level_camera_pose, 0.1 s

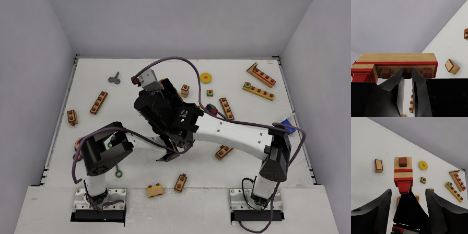R -23 657 464, -7 29 96, 87 -45 20, 54. L 12 733 495, 3 -5 100, 47 88 3, 13. Camera 965, 1 87 49, 100 -1 0
R494664366493529596587455520054 L503683374503495600547588503013

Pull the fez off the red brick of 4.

R492667368490530595586455524053 L503683374503495600547588504000
